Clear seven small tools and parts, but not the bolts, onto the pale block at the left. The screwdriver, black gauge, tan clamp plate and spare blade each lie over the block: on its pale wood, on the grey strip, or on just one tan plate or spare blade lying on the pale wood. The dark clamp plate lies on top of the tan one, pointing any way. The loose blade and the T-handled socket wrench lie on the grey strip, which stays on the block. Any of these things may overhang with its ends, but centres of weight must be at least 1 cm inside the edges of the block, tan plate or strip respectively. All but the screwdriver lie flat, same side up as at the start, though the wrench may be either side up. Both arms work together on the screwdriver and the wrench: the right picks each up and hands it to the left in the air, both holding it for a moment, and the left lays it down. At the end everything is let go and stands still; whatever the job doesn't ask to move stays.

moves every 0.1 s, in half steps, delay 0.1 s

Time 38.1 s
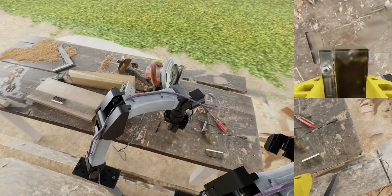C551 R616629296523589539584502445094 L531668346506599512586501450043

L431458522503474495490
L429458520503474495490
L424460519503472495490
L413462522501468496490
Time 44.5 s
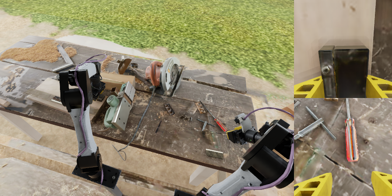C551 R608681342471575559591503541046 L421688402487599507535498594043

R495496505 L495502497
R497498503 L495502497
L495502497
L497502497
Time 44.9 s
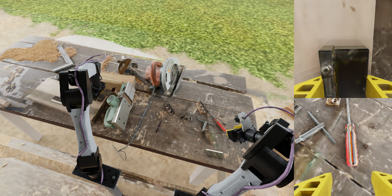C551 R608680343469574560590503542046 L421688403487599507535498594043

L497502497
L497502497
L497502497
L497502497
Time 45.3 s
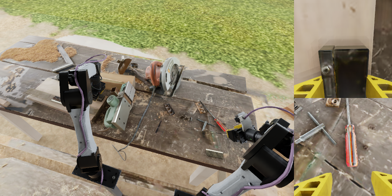C551 R608680344469573561590502543046 L420688403486599507535498594043

L497502497
R491514523 L497502497498500500528
R483526541500500498500 L499502496498500500528
R481532553501500496500 L500500498498500500525
R492524539501502494500 L507496505
R504526526499506494500 L514494507
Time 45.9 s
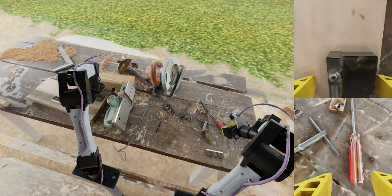C551 R603682350467573560589502546046 L418689401486599506533499594069

R509530514497508495500 L512494508
R507536513497508497500 L508494506
R502534510497506497500 L508494506
R504530507497506497500 L508494506
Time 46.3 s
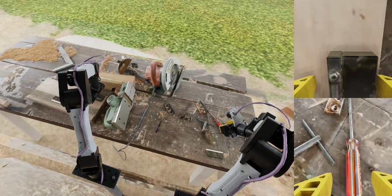C551 R603685354468572561589501546046 L418689401486599506533499594069

R504530501495506497500 L507498505
R503532497495506497500 L503500503
R503532495493506497500
R503532493493506497500
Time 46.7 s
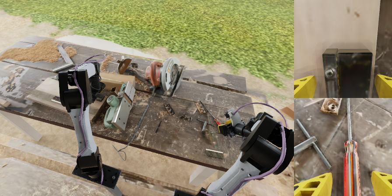C551 R603688355468572562589500546046 L419689402486599507534498594069

R503528493495506497500
R502522491495506497500
R502518491496506499500
R502516491496506499500
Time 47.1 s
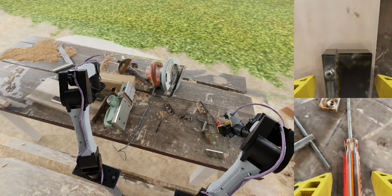C551 R603690355469572562589500545046 L419689402486599507534499594069

R502516491494506499500
R502516491494506499500
R502512491496504499500
R501508494
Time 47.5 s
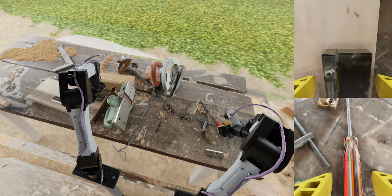C551 R603691355470573561590500544046 L419689402486599507534498594069

R502504498
hold
hold
hold
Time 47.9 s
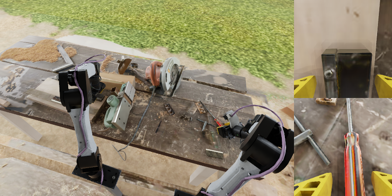C551 R603692354471574561590500543046 L419689402486599507534498594069

hold
R502498500500500500460
R500498500500500500460
R500500500500500500476
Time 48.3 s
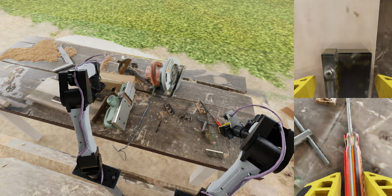C551 R603692354471574561590500543019 L419689402486599507534498594069

R500500500500500500482
R500500500500500500482
R500500500500500500482
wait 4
R500466500 L504470499
R500434500 L505440497
R476408495500498500490 L513406493500506498500
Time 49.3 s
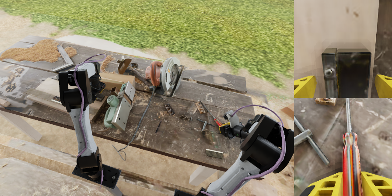C551 R603692354470574560590501543019 L419687403486599507534498594069

R453386492504496499490 L519386485500512498500
R430394491508494498490 L535384472497516497493
R413418485507494503490 L546388461497520497493
R409450478503496505490 L553398455497520497495
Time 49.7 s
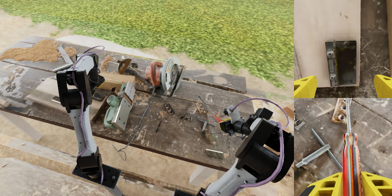C551 R595677353470574561589499546019 L422673403487599508538498592063

R411462479501498506490 L560414449497520497488
R414458483505498503490 L564424449497518497488
R419452488508498500490 L566428448497518497493
R422452491512498499490 L572438445497518497487
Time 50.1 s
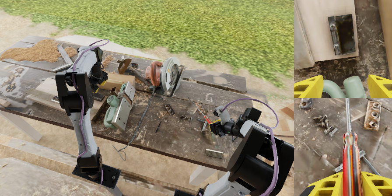C551 R579675348465574557587504548019 L432663397490599507547499588052

R423456493512500499490 L573444442500516498488
R424460492512500499490 L575450442500516498493
R423462495512500499490 L576462438497514497492
R425462494512500499490 L576472436495514497492
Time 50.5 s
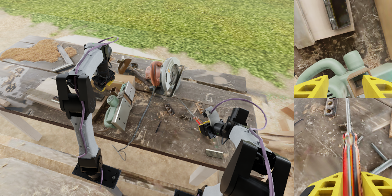C551 R565672345462573557586505551019 L444655391492599508556498582036

R425462496512502499490 L573480434495512497500
R427462496512502499490 L573484434497512497500
R425462496512502499490 L574484436497510497500
R428464498514504499490 L572486439497510497500
